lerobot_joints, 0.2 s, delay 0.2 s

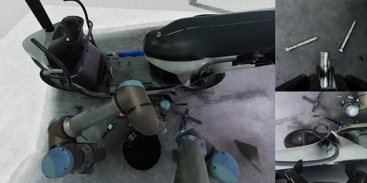R joints 44 -126 110 -95 -71 -40, 375 -415 792, 47 0 -88, 1 100 1, 88. L joints 21 -19 89 -160 -91 -57, 352 -192 43, -2 1 -100, 19 98 0, 21. Camera 73 2 1131, 45 2 -89, 2 -100 -1
{"right_j1.pos": 44.5, "right_j2.pos": -126.3, "right_j3.pos": 110.4, "right_j4.pos": -95.5, "right_j5.pos": -70.8, "right_j6.pos": -40.4, "right_grip.pos": 100, "left_j1.pos": 21.3, "left_j2.pos": -18.6, "left_j3.pos": 88.6, "left_j4.pos": -160.0, "left_j5.pos": -91.1, "left_j6.pos": -57.1, "left_grip.pos": 24}

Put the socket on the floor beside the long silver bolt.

{"right_j1.pos": 44.5, "right_j2.pos": -126.3, "right_j3.pos": 110.4, "right_j4.pos": -95.5, "right_j5.pos": -70.8, "right_j6.pos": -40.4, "right_grip.pos": 100, "left_j1.pos": 21.1, "left_j2.pos": -16.9, "left_j3.pos": 87.6, "left_j4.pos": -160.9, "left_j5.pos": -91.0, "left_j6.pos": -57.3, "left_grip.pos": 0}
